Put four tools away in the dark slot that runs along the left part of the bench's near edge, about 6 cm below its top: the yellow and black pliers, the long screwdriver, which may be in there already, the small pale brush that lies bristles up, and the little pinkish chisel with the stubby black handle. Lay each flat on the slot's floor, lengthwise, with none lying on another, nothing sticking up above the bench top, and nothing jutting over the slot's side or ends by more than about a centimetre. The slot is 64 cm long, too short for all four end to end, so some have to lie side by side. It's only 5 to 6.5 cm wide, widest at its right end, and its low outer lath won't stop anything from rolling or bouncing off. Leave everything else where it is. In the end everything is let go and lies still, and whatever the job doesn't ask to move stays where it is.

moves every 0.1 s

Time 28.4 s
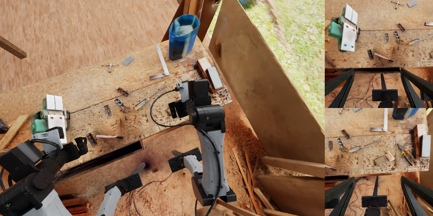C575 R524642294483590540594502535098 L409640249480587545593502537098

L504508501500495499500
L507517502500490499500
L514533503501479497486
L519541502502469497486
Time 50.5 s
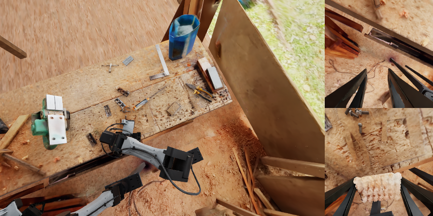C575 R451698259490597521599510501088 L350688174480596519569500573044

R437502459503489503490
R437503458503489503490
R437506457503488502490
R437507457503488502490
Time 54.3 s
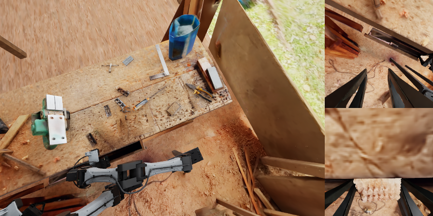C575 R400730222485597520593507536088 L350688174480596519569500573044

R492501508
R495501508
R498502508
R500501507
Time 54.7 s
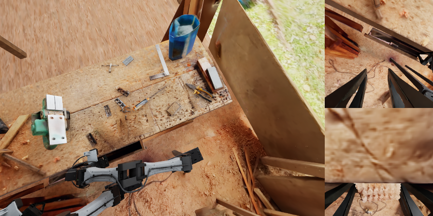C575 R398730223484597519593508536088 L350688174480596519569500573044

R500501506
R500501506
R500501506
R500500505
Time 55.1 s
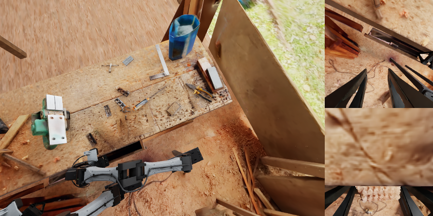C575 R398730224484597520593508536088 L350688174480596519569500573044

R500501504
hold
hold
hold
hold
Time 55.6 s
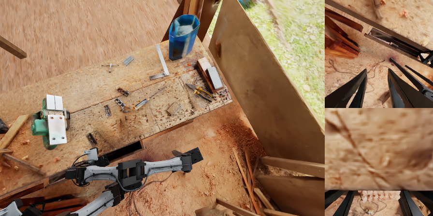C575 R398730224484597520593508536088 L350688174480596519569500573044

R501501499499500499514
R501502499499500499511
R498497495499500500510
R496491490
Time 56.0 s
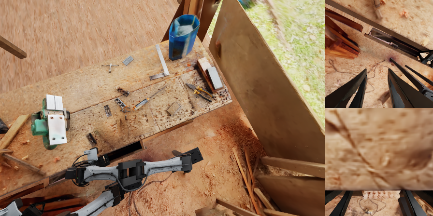C575 R399730224485597520593507536097 L350688174480596519569500573044

R496486486
R496484484499500502500
R498480483499500503500
R500476481498500503500
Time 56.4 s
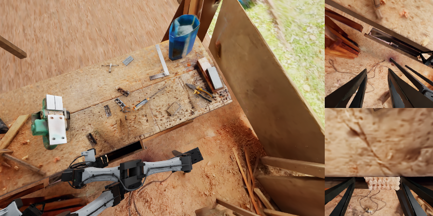C575 R398726223485597520593507537097 L350688174480596519569500573044

R504462484498501504500
R503445488497502507500
R517434499497508508500
R530431509496514508500
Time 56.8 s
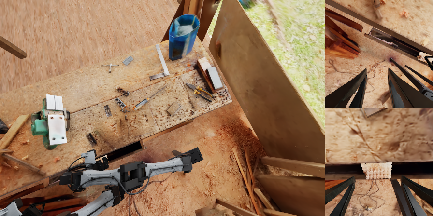C575 R403717221486597520594507534097 L350688174480596519569500573044

R546444521496521507500
R556461531496527505500
R565475540496531502500 L506500509500504500500
R567480542496533502500 L513501518501507500500
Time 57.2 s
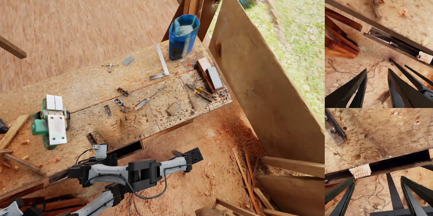C575 R422707232490597521599508511097 L352689174482596520569498573044

R566479539496532503500 L526499536501513500500
R564477537496532505500 L533497551501519501500
R563478536496532506496 L538496563502524503500
R564480536496532505500 L540497565503525503500
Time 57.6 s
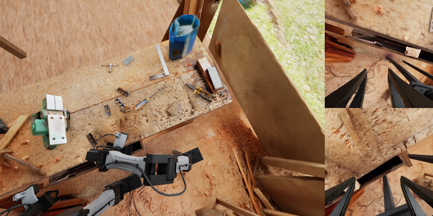C575 R445702247498598521597507478095 L365689189488597523580496560044

R565482535496532505500 L541498566503525502500
R566484535496531504500 L542499567504525502500
R567486535496531504500 L543500567504525501506
R566487535496530504500 L544500566504524500506
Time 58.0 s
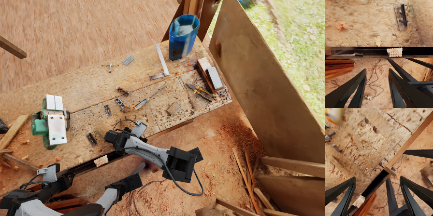C575 R466697262501598519584509447094 L380689210495596527594495534049

R567490535496529504500 L544500566504522500500
R566491534495529504500 L544501566504521499500
R566493534495528503500 L546501566504520498500
R564494534495527503500 L547501566504519497500
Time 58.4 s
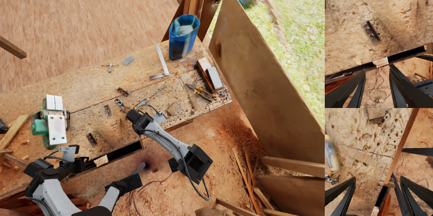C575 R488694278505599515560509420094 L395690232503596528600495506050

R562496535496526503500 L548501565504519496500
R561497536496524504500 L548502565503518496500
R559497537497523504500 L547503566502518495506
R555497540497523505500 L546502568502518495506
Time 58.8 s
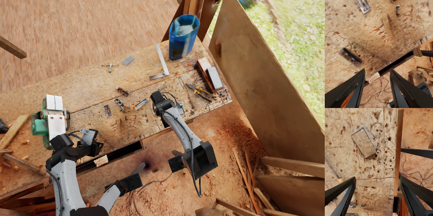C575 R511694293507599510530507405094 L412692251513595527598492481054

R551497544498523505500 L545498570503519496500
R551498545498523505500 L546498571503519496500
R551498546498524505500 L547499571502520496500
R551497547499524506500 L548500571502520496500
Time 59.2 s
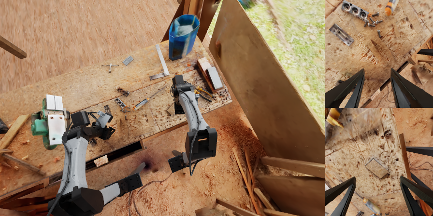C575 R531694310507600505500505400094 L426692273522595523590489459056

R551497548500525506500 L550501570502521496500
R550497548501526506500 L552502568501521496500
R550498549501527506500 L553503567501522496505
R550498549501528506500 L553503567501524496505
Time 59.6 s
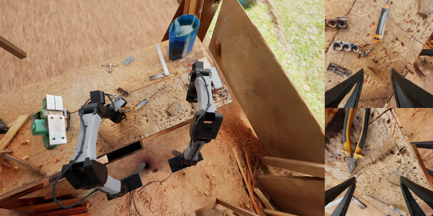C575 R551694327504600502472503404094 L442692295529594516579486440059

R546499545502527505500 L550504562501523496500
R541499542502526504500 L547505558503522496500
R527498531502520504500 L537505544503518496500
R517499524503516503500 L528506532503514497500
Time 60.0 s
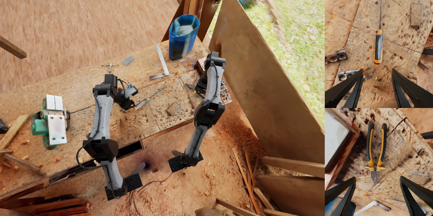C575 R567694340502600501451502413094 L453692311533594509566484427060

R505498512503510503500 L518506518503509497500
R499498507503506503500 L513506512503506498500
R496497502501504503500 L511505505501505498500
R497497502501503502500 L511506504501505498500
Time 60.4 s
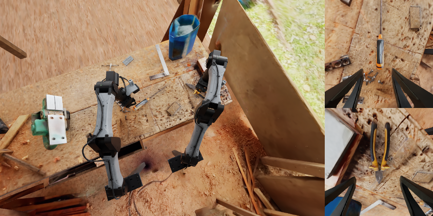C575 R568694342502600503447503415094 L454691314534593511564485425060

R497499501501503502500 L511509504500504498500
R497501500500503502500 L511510502499504498500
R497501499500502502500 L510508502500504498500
R498501499 L506504501
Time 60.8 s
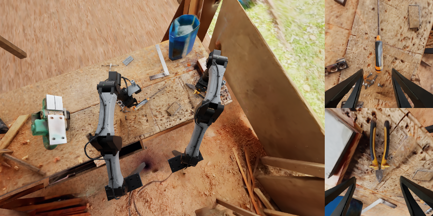C575 R567694342500600503445503416094 L457694315535593509561484423060

R499501499 L502499501
R499500498
hold
hold
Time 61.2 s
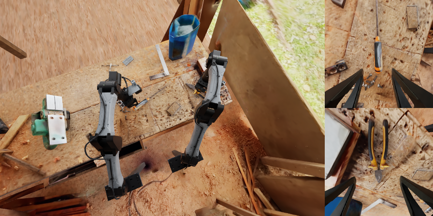C575 R567694342499600502445501417094 L457694315536593509560484422060

hold
R500498500
R500497500
R501496500
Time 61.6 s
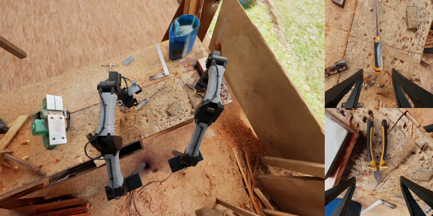C575 R567695341499600501445500417094 L457694315536593509560484422060

R501496501
R501496501
R501505500500500500500 L505509502
R502513499498500501500 L510517503
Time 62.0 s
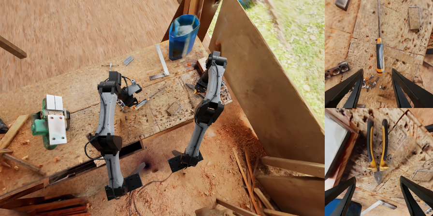C575 R567696342499600501444500417094 L457696317536593511560486421060

R504524496496501503500 L518528499497499500500
R505533496495501504500 L524530498497499500500
R504539495494500504500 L523528497497499500500
R501540496494500504500 L519527496497498500500
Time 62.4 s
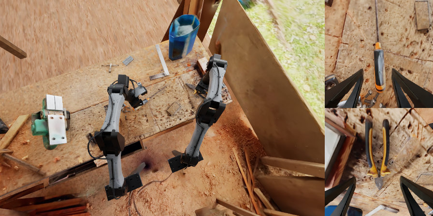C575 R569702341497600500442498418094 L464707318537592510558486420060

R498540498495499503500 L511523496497497501500
R497539498495498502500 L505522495496497501500
R498535498495498502500 L503518496497497501500
R498531499495498502500 L502519497497498501500
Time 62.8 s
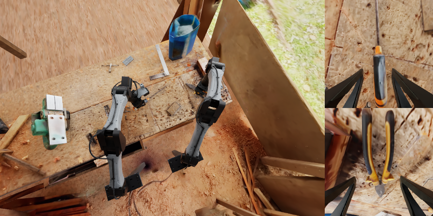C575 R569709342496600499442497418094 L466712319537592512559486420060

R498526499495498502500 L502516495496498501500
R498522498496498502500 L502513494496498501500
R498517499497498501500 L501511494496498501500
R498514500498498501500 L501511493495498501500
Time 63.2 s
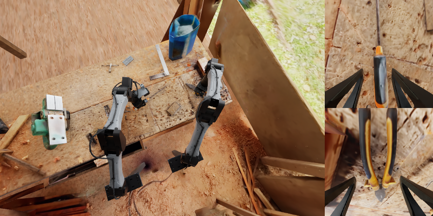C575 R569711342496600497442495418094 L467713319537592512559486421060

R498514499497498501500 L501510494496498501500
R498514498497498501500 L501510494496498501500
R498513499497498501500 L501508494496499501500
R498508499 L500505496
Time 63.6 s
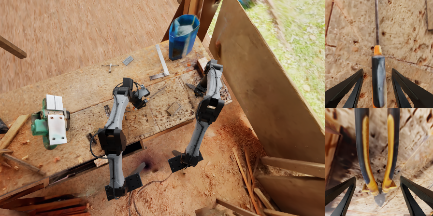C575 R569715341495600495443493418094 L467715318537592510560484422060

R499503501 L499503498
R500498503
R500497503
R500497503
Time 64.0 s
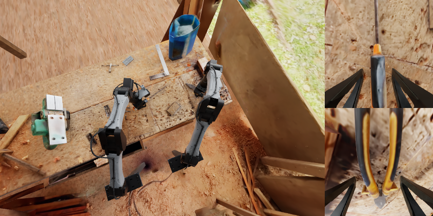C575 R569715341495600495444493418094 L467716318537593509560483422060

R499498501 L499498501
R500499501 L499498502
L499498502
L499498502
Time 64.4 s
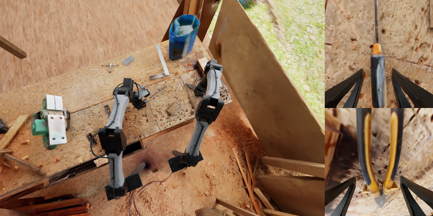C575 R569715342495600495444493418094 L467716318536593508560483422060

L500498502
hold
hold
hold
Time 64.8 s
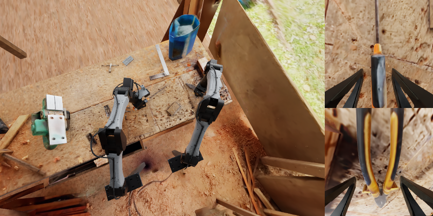C575 R569715342495600495444493418094 L467715318536593508560484422060

hold
hold
R500500500500501500460 L500500500500500500460
R500500500500501500460 L500500500500500500460
R499500500500500500460 L500500500500500500462
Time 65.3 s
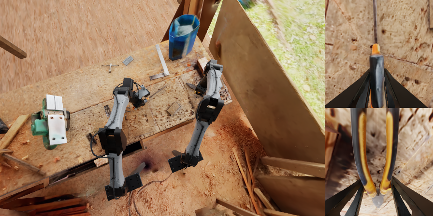C575 R569715341494600495444492418057 L467715318536593508560484422028

R500500500500500500460 L500500500501500500473
R501500500500501500460 L500500500501500500473
R501500500500501500460 L500500500500500500473
hold
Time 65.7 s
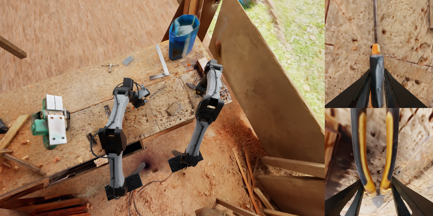C575 R569715341494600495444492418057 L467715318536593509560484422028

R500488501502500499490 L499489501501500501490
R501476502503500498490 L498478502502500502490
R496457498505495497490 L494459502505496503490
R492439496508489495490 L491443504508493504490
R476438482508474496490 L482439487508477504490
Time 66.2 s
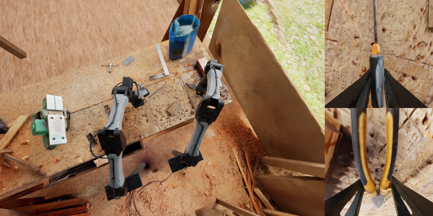C575 R567711339495600494448492415057 L465711316532594509564486425028

R460440468508460497490 L475437473509462503490
R449453460506450498490 L470449457506450502490
R447468456504445498490 L467465451502444500490
R448479453501443498490 L463482448499440498490
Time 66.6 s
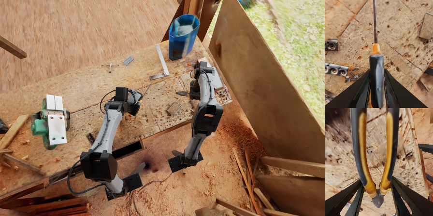C575 R549701326495600494492494400057 L460699302522594528590492457028

R450483452501443498490 L461489448498438498490
R452482454502443498490 L460488449499437498490
R452481455503443497490 L460484451502437499490
R453481456503443497490 L459484452504437499490
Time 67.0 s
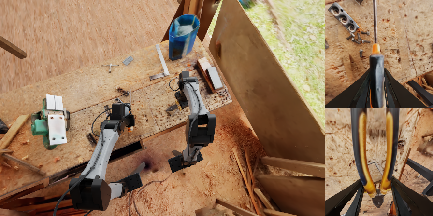C575 R530700310499599489549491413057 L451698283505595531599490514028

R453483456503443497490 L458485452505436500490
R454486456503444497490 L458487452506436500490
R454487456504445497490 L458488450506436501490
R454489456504445497490 L455490446505436501490
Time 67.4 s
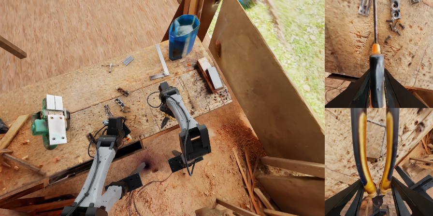C575 R512699294506599489589490456057 L442696267487595528574490567028

R455490457504446497490 L453492445506436502490
R456492457504446497490 L448494442506438503490
R456494457505447497490 L445496440507441503490
R456496457505447497490 L440499440507448504490
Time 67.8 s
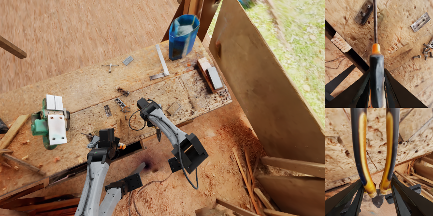C575 R494699278513599494598488513057 L427696249472594517522489597028

R456496458506448498490 L439502442506456504490
R457497459506448498490 L438506444504468504490
R457499459506448498490 L438509447502478504490
R457502459506448498490 L439510452501488504490
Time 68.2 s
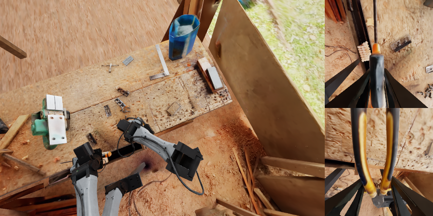C575 R477701261513599505575487564057 L405699231464593509480483597028

R455505460506447498490 L442512454500496502490
R452506462506447498490 L444514455499500501490
R448503463506447500490 L445516456499502500490
R445501463507447502490 L453517460498504499490
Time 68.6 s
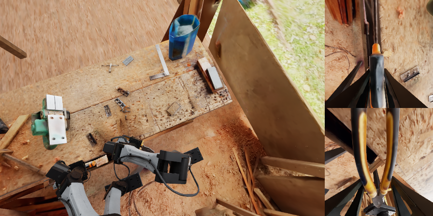C575 R461706246510599514529484594057 L384704216461592506468480593028

R444500462507446503490 L458515465499504499490
R448499465506449503490 L467507478500505500490
R452499469506453502490 L472499487501505502490
R464495480506464502490 L480492496501505504490
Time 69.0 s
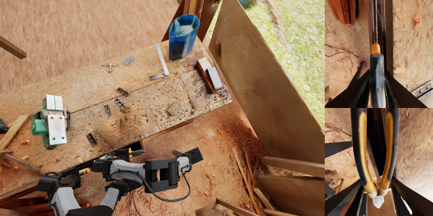C575 R446710232501598519479482596057 L376709207465594506468483593028

R472493487505473503490 L486490500501504504490
R483490496504484503490 L490490501501502504490
R486488501504491504490 L490490500501501504490
R489488502503495504490 L490491499500501504490
